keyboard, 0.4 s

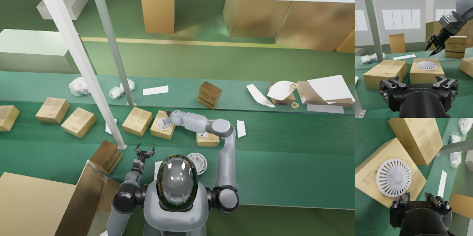R -71 1257 863, -31 74 60, -34 -67 66, 40. L -201 1237 597, 17 26 95, 98 3 -18, 102. Camera 1410, 1 83 55, 100 -1 0

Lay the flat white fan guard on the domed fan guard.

R> a7 f3 w10 x1
